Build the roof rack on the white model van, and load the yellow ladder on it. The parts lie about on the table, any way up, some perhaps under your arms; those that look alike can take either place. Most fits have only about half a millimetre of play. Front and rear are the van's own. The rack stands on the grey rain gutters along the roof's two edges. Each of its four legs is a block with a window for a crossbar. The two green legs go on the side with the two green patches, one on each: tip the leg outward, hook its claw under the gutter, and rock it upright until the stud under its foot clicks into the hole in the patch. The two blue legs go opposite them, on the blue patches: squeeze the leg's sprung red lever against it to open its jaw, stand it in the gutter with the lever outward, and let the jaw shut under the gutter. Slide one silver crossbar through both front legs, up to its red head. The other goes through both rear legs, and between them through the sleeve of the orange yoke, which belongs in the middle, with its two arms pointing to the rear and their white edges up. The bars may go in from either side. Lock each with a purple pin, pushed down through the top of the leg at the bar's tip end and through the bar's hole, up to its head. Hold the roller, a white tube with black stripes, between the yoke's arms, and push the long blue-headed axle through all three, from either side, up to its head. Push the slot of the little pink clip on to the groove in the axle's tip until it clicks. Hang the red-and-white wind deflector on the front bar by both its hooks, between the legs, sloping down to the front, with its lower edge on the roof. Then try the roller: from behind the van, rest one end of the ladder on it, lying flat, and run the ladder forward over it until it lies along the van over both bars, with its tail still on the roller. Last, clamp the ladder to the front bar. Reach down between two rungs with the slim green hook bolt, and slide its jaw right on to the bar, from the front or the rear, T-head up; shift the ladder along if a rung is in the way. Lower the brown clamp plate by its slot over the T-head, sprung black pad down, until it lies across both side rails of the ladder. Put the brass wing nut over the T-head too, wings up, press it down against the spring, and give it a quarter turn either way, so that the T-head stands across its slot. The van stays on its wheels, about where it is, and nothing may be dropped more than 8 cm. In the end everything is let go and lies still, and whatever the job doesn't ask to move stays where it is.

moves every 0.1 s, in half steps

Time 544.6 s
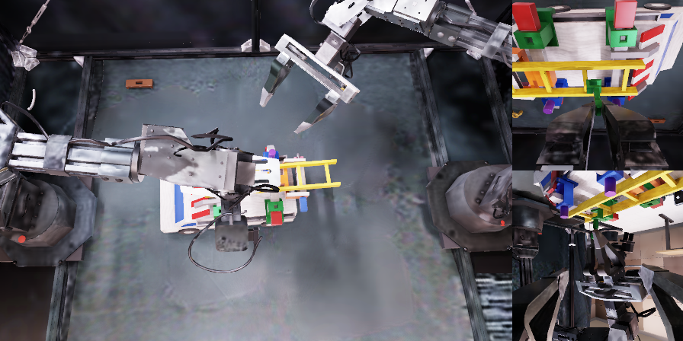C571 R512641323448561441576502435067 L493657305497595530600501507005

R461508523501460502500
R463518524503460503500
R466522522503464503500
R474518514501472502500
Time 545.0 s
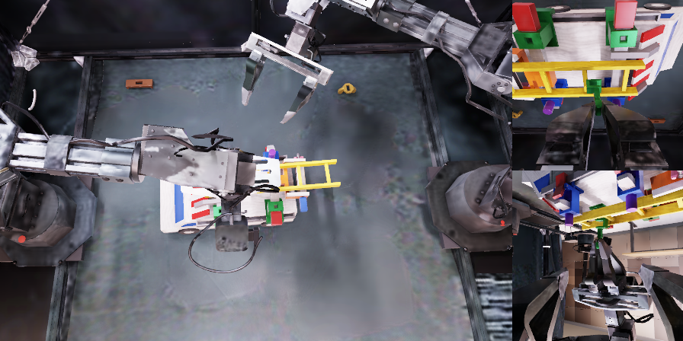C571 R506646328462561430588501453067 L493658305497595530600501507005

R482514508501478502500
R485510502503482505500
R487508501503484505500
R488504499503486505500
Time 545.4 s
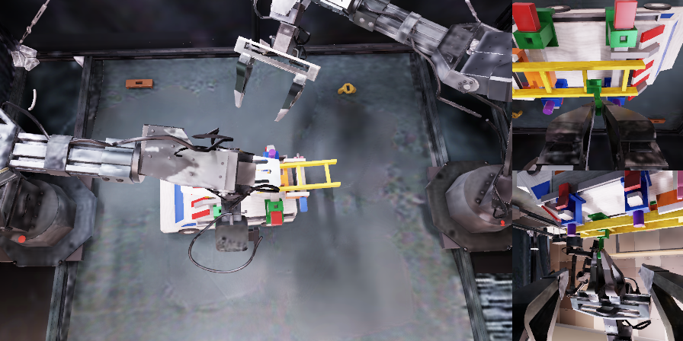C571 R504650330469561427592501462067 L493658305497595530600501507005

R488502497503488503500
R488502497503488503500
R491500496503488505500
R491500496503490505500
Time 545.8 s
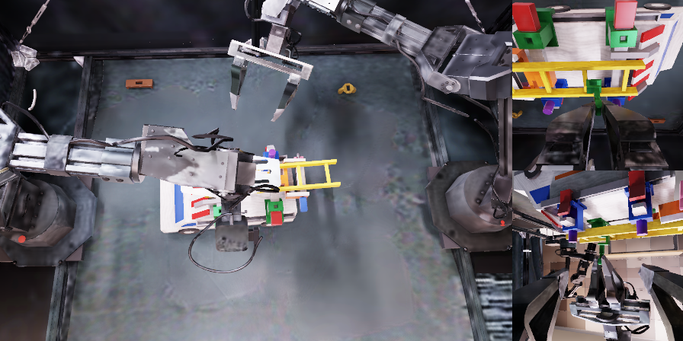C571 R502652331473561425594501467067 L493658305497595530600501507005

R495496497503492503500
R495490495503494505500
R498486493503496505500
R498486493
